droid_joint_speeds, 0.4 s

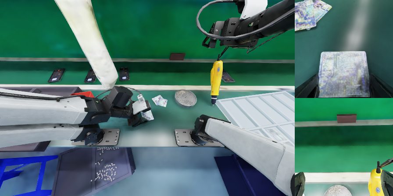R joints -18 52 65 -49 -16 -10, 277 -270 304, 82 3 -57, 2 -100 -2, 98. L joints -53 55 4 5 14 14, 109 17 17, 21 -69 -69, -96 -30 0, 64. Camera -87 1 425, 61 0 -80, 0 -100 0

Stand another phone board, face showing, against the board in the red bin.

[0.00, 0.00, 0.00, 0.00, 0.00, 0.00, 0.00, 0.60, 0.02, 0.58, -1.19, 0.17, 0.67, 0.49]
